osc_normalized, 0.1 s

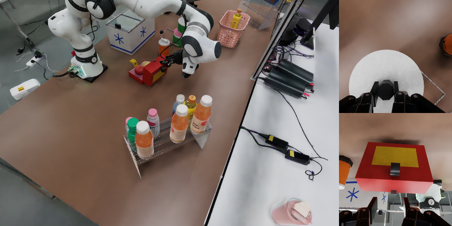R 473 -391 206, -81 16 -57, -16 -99 -4, 46. L 388 107 203, 12 -6 -99, -58 -81 -2, 28. Camera 867 -1152 877, -24 54 -81, 88 47 5

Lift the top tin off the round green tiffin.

[-0.027, 0.000, 0.003, 0.010, -0.036, 0.051, -0.19, 0.078, 0.003, -0.005, 0.000, 0.000, 0.000, 1.00]
